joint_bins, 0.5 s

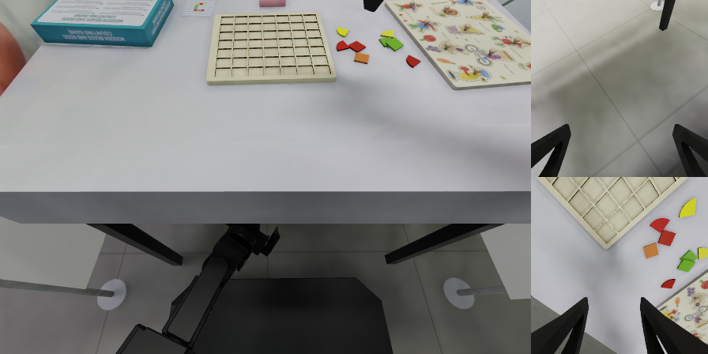R joints -113 32 105 -95 -110 -10 86, 562 -122 132, 0 1 -100, 76 -65 0, 51. L joints -9 -4 -21 79 -11 -10 -17, 445 44 -377, 68 -37 -63, -56 -82 -12, 99. Torso joints 200. Base. Camera 217 26 274, 49 0 -87, -1 -100 -1

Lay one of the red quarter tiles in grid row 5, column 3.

128 128 128 128 128 128 128 130 128 128 128 128 128 128 128 252 128 139 130 128
